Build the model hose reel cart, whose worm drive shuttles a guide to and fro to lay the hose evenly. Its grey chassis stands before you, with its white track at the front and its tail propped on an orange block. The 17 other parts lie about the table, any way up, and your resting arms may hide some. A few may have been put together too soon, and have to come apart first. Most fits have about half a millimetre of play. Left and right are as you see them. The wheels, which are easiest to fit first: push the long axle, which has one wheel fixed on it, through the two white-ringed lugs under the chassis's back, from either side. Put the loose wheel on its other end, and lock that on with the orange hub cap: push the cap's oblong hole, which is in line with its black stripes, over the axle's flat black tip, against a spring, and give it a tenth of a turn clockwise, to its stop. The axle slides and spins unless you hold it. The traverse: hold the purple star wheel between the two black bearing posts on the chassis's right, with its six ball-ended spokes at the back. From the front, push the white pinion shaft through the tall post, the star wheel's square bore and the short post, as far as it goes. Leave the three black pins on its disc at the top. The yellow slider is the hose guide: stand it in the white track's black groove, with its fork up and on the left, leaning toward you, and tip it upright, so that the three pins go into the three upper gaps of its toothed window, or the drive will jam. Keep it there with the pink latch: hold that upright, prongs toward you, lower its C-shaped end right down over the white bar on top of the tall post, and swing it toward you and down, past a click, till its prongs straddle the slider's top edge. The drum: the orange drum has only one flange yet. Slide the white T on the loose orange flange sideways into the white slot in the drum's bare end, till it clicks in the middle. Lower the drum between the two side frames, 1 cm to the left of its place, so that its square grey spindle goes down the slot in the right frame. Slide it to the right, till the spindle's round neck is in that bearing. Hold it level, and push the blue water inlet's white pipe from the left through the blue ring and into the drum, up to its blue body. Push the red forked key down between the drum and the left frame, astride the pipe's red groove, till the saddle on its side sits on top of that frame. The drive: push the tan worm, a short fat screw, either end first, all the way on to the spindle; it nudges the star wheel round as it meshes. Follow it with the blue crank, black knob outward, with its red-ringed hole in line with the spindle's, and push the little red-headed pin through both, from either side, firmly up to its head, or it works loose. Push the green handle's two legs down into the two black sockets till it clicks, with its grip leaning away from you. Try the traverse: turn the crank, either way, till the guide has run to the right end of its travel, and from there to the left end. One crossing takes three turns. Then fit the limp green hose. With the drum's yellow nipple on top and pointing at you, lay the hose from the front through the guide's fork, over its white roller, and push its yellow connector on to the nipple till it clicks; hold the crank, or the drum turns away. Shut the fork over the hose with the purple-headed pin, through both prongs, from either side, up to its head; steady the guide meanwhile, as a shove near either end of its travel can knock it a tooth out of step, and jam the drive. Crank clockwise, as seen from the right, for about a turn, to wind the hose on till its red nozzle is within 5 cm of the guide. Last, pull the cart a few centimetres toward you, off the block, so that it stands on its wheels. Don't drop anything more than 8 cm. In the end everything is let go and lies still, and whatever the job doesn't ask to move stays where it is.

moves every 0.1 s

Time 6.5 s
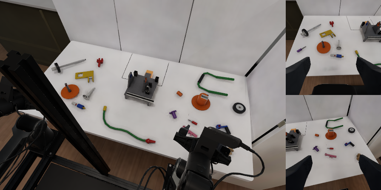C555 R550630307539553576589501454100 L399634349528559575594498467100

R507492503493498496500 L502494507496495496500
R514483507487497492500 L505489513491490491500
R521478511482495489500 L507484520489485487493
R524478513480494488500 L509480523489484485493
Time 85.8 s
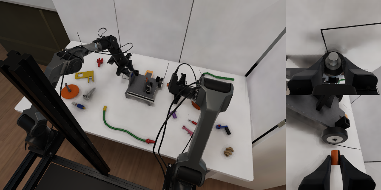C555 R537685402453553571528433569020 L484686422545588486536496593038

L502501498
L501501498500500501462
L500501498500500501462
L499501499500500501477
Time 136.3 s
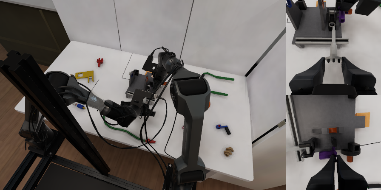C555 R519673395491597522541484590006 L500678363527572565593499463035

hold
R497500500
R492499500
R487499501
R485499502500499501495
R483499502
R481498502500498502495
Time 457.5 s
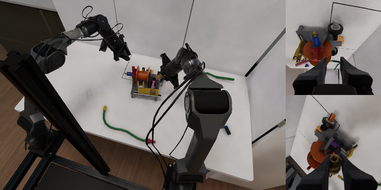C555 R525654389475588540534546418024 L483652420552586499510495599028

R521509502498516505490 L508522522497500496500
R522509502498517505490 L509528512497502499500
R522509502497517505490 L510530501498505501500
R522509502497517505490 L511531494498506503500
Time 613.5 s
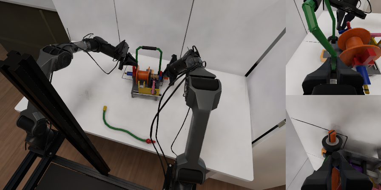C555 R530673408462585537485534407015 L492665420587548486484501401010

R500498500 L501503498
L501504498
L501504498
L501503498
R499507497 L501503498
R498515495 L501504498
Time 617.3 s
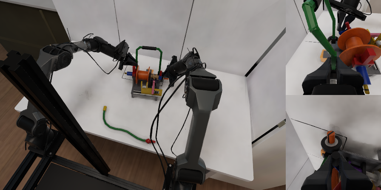C555 R530675407463584538484535408015 L492665420587548486484501401010

R498519489 L501503498
R498513490 L501504498
R498511490 L501504498
R497511489 L501503498
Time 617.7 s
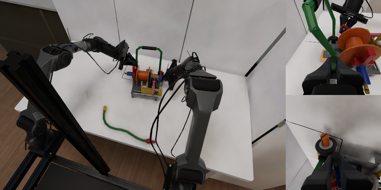C555 R530678404463584540482535408015 L492665420587548486484501401010

R497510488498497499490 L501503498
R497509490498497499490 L501503498
R497507490498497499490 L501504498
R497506489499497499490 L501504498
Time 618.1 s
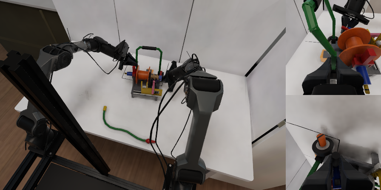C555 R529679402463584539482535408015 L492665420587548486484501401010

R497506491498497499490 L501503498
R498505495498497499490 L501503498
R498504497498497499490 L501503498
R498504497498497499490 L501504498
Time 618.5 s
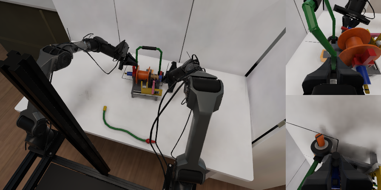C555 R529679402463584539482535408015 L492665420587548486484501401010

R498504497499497499490 L501504498
R498505497499497499490 L501503498
R498505497499497499490 L501503498
R498505496498497499490 L501504498
R498505496498498499490 L501503498
R498504497 L501503498
R499503498 L501504498
R499503498 L501504498
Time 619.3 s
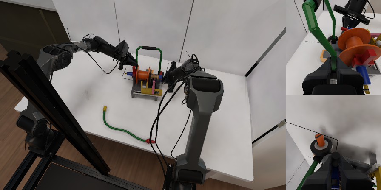C555 R529679402463585539484535408015 L492665420587548486484501401010

R499503498 L501504498
R499503498 L501503498
R499502499 L501503498
R499502499 L501503498
R499502499 L501503498
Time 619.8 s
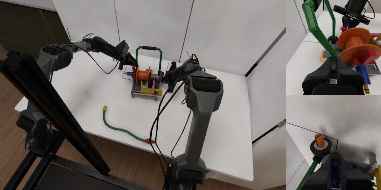C555 R529679402463585538484535408015 L492665420587548486484501401010

R499502499 L501504498
R499502499 L501504498
R499502499 L501504498
R499502499 L501503498
L501503498
L501504498
L501504498
L501503498
R500501493 L501503498
R500500488 L501504498
R499499481 L501504498
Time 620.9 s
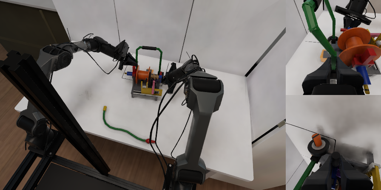C555 R529679400463585538484534407015 L492665420587548486484501401010

R498496478 L501503498
R497490477 L501503498
R497485477 L501503498
R497479481 L501504498
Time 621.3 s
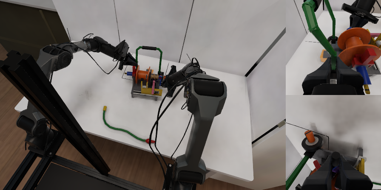C555 R528677393463585538483534407015 L492665420587548486484501401010

R498475484 L501503498
R499472490 L501504498
R499469495 L501504498
R500467501 L501503498
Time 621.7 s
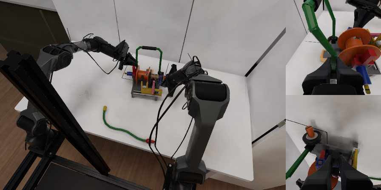C555 R527672390463586537483533407015 L492665420587548486484501401010

R502466507 L501503498
R503466513 L501503498
R504468518503500500490 L501504498
R506471524504501501490 L501504498
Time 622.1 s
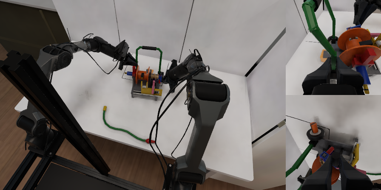C555 R528666392463587532487529405015 L492665420587548486484501401010

R507474529505502501490 L501503498
R507479534506503501490 L501503498
R508480541508504500490 L501503498
R509484544510505500490 L501504497
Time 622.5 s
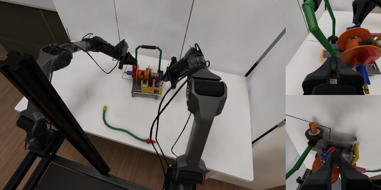C555 R528666394461588526490524403015 L492665422587548488487500401010

R510488546511506500490 L502503493
R510494544512507500490 L503503489499504500491
R510499543512508500490 L504503486498505500491
R510505539512508500490 L505503483498507500491
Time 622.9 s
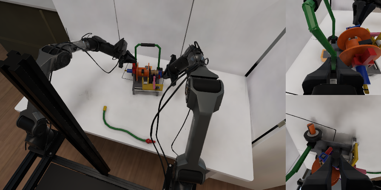C555 R528668400459588525492524403015 L491665426587548494492502400010

R511511536511509499490 L505503480498508500491
R510511533512509499490 L506503478498509500491
R510504529513509499490 L506503478498509500491
R509499517512507500490 L506503478498509500491
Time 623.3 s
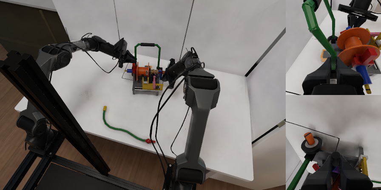C555 R528678404461588529489526404015 L491665426587548495492502400010

R507500507509505500490 L506503478498509500491
R505501498507504500490 L506503478498509500491
R504503490505504500490 L506503478498509500491
R502504483502503500490 L506503478497509500491
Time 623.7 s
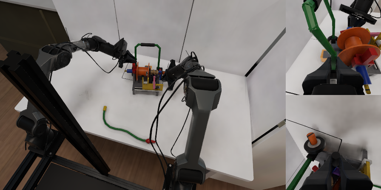C555 R528679404462584538486535407015 L491665425587548494492502400010

R501505477 L506503479497508500491
R500502473 L506503480498508500491
R500500471 L505503484498506500491
R499495472 L504503487498504500491
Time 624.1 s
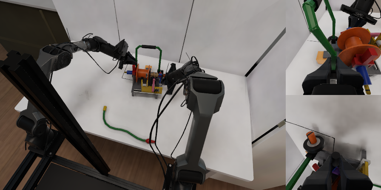C555 R528679399463584539483536408015 L492665422587548489487502401010

R498490473 L502502491498502500491
R498484477 L501503495
R498480480 L501503498
R499475486 L501503499
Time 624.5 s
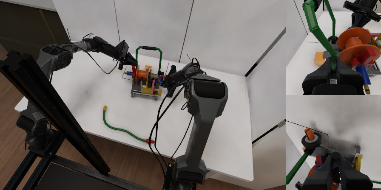C555 R527675392463585538483534408015 L492665420587547487484502401010

R500471490 L500503500
R501469497 L500503500
R502467502 L500503500
R503467510 L500503501
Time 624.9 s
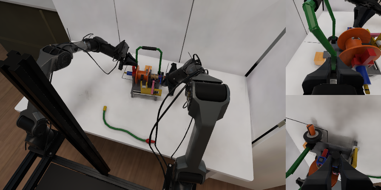C555 R527670390463586535485532406015 L492665420587547486483502401010

R504467515 L500503501
R505471517503501500490 L501503501
R505476518504502500490 L501503500
R505479519505502501490 L500503501
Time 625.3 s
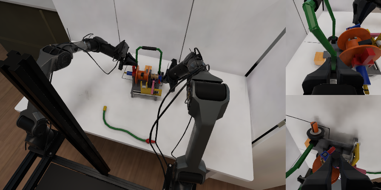C555 R527666392462587532487529405015 L492665420587547486483502401010

R505480520506502501490 L500503501
R505480520507503500490 L500503501
R506480522508504500490 L500503501
R506480524509504500490 L500503500
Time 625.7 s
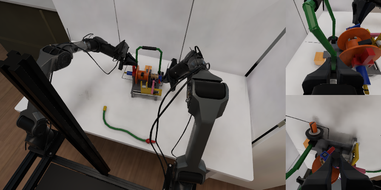C555 R528666392461588528488526404015 L492665420587547487484502401010

R505480522509504500490 L500503500
R505481519510505500490 L500503499
R504481518510505500490 L500503499
R504481518509505500490 L500502499
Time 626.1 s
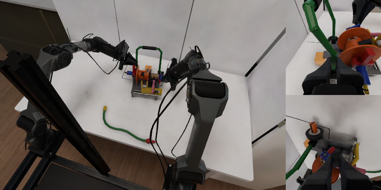C555 R528666393461588528488526404015 L492665421587547487484502401010

R504480518509504500490 L500502499
R504480518509504500490 L500502498
R504480518509505500490 L500502499
R504481517509504500490 L500502498
R504481517509504500490 L500502498
R504482517509504500490 L500502498
R504482517509504500490 L500502498
R504482517509504500490 L500502498
R504486513509504500490 L499503500
R504489510509504500490 L498503501
R504489510508504500490 L498503501
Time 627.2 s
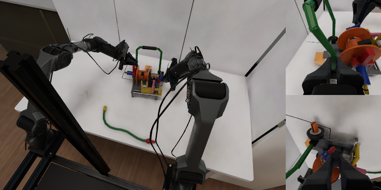C555 R528666393461587530488528405015 L492665421587547487484502401010

R503491508507504500490 L498503502
R503492505506504500490 L498503502
R503494504506503500490 L498503502
R503494503505503500490 L498503502
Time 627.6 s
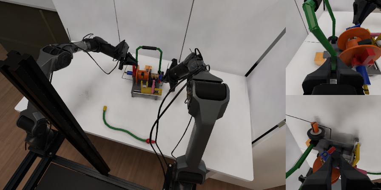C555 R528666393462586534486531406015 L492665421587547487484502401010

R503495502504502500490 L498503503
R502496500504502500490 L498503503
R503495501503502500490 L498503503
R503494502503501500490 L498503503
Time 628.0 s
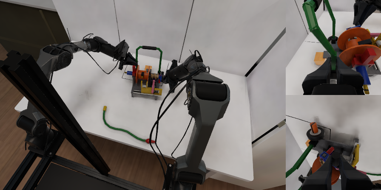C555 R528667392462586535485532406015 L492665421587547487484502401010

R503493502 L498503503
R503493502 L498503503
R503493502 L498502503
R503493502 L498503503
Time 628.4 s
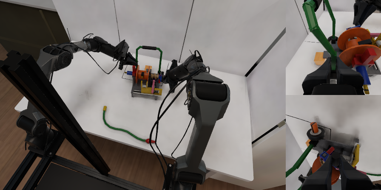C555 R528667392462585536485532407015 L492665421587547487484502401010

R503493502 L498503503
R502495501 L498503503
R501497500 L498503503
L498503503
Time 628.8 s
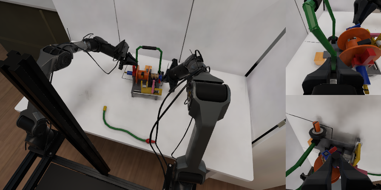C555 R528666393462585537485534407015 L492665421587547487484502401010

L498502503
L498502503
L498503503
L498503503
R501498502 L498502503
R501496504501501500490 L498502503
R501494506 L498503503
R502492508 L498503503
R502491509 L498503503
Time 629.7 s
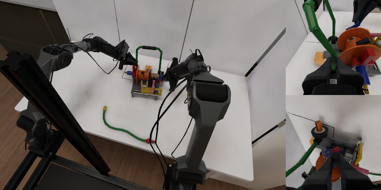C555 R528665394462584538485535408015 L492665421587547487484502401010

R502492508 L498503503
R502495507 L498503503
R502497506 L498503503
R502498506 L498503503
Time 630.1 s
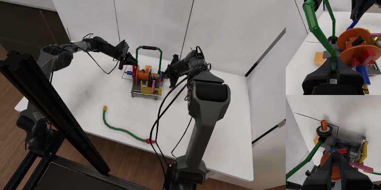C555 R528662397463584540484537408015 L492665421587547487484502401010

R502498507 L498503503
R502499507 L498503503
R503499507 L498503503
R502499506 L498503503
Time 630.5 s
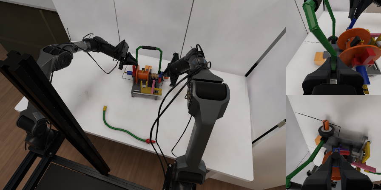C555 R529661398462584539485536408015 L492665421587547487484502401010

R502500506 L498503503
R502500504 L498503503
R502501503 L498503503
R502501502 L498503503
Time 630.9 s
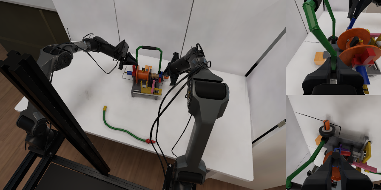C555 R529661399462584539485536408015 L492665421587547487484502401010

R502501502 L498503503
R502501502 L498503503
R502501502 L498503503
L498503503
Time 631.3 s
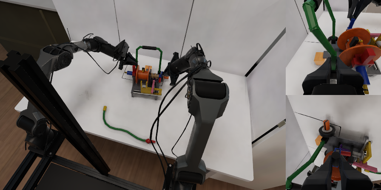C555 R529661399462584538485535408015 L492665421587547487484502401010

L498503503
L498503503
L498503503
L498503503
R501501503 L498503503
R501501506 L498503503
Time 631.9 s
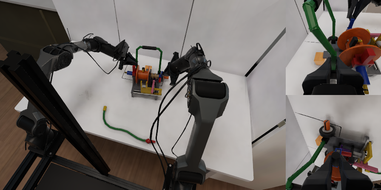C555 R529661399462584538484535408015 L492665421587547487484502401010

R501501508 L498503503
R501502509 L498503503
R500502508499500499490 L498503503
R500502506 L498503503
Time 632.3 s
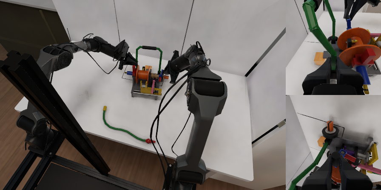C555 R529661403462584538484535408015 L492665421587547487484502401010

R500503506 L498503503
R500504506 L498503503
R500504506 L498503503
R500505506 L498503503
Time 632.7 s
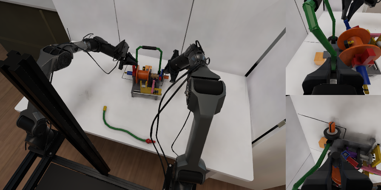C555 R530662405463585538484535408015 L492665421587547487484502401010

R501506506 L498503503
R501506505 L498502503
R500507505 L498503503
R500508505 L498503503
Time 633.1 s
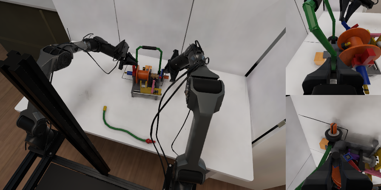C555 R530663406463585538484535408015 L492665421587547487484502401010

R500508504 L498503503
R500509504 L498503503
R500510503499499500490 L498503503
R500511503 L498503503
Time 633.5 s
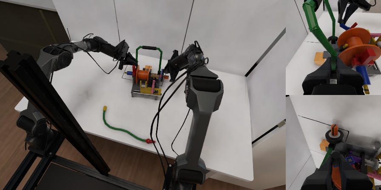C555 R530665408463585538484534407015 L492665421587547487484502401010

R500511502 L498503503
R500511501 L498503503
R500512501 L498503503
R500513500 L498503503
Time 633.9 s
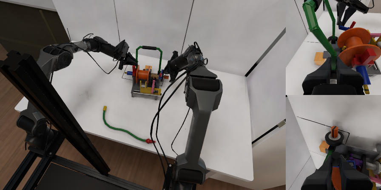C555 R530668409463585537484534407015 L492665421587547487484502401010

R499513499 L498503503
R499513498 L498503503
R499514497 L498503503
R499515496 L498503503
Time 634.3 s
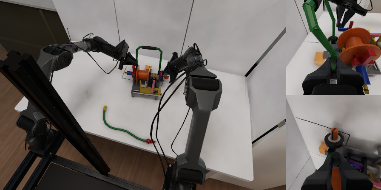C555 R530670409463585538484534407015 L492665421587547487484502401010

R499515495 L498503503
R498515494 L498503503
R498515493 L498503503
R498514493 L498503503
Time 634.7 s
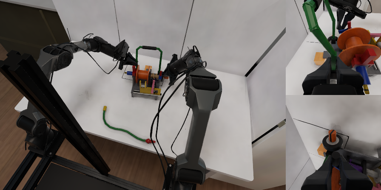C555 R530673409463584538483535408015 L492665421587547487484502401010

R498512492 L498503503
R497511492 L498503503
R497510492498498500490 L498503503
R497507494498498500490 L498503503
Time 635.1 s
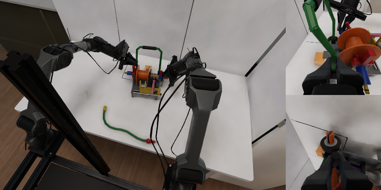C555 R530674408463584538483535408015 L492665421587547487484502401010

R498506494 L497503503
R498506494 L498503503
R498506495 L498503503
R498506495 L498503503
R498506495 L498503503
R498505496 L497503503
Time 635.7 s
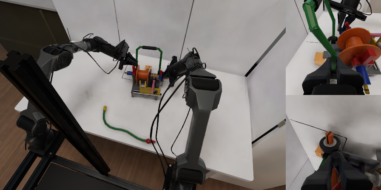C555 R530675407462585538484534407015 L492665421587547487484502401010

R499504497 L497503503
R499501498 L498503503
L498503503
L498503503
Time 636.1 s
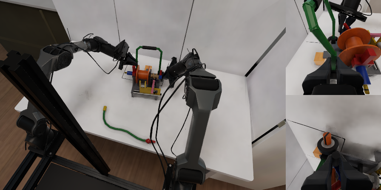C555 R530676407462585537484533407015 L492665421587547487484502401010

L498503503
L497503503
R499501498 L498503503
R498503496 L498503503
R498504495 L498503503
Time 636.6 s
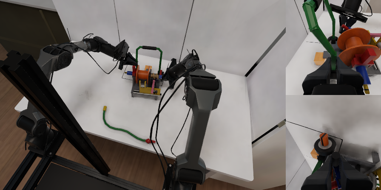C555 R530677405462586535485532406015 L492665421587547487484502401010

R498503496 L498503503
R498501498 L497503503
R498502498 L498503503
R498503498 L498503503
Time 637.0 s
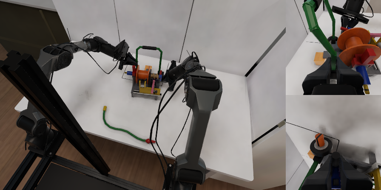C555 R529679403462585535485532406015 L492665421587547487484502401010

R498504498 L497503503
R498504496 L498503503
R498504493 L498503503
R497504491 L498503503
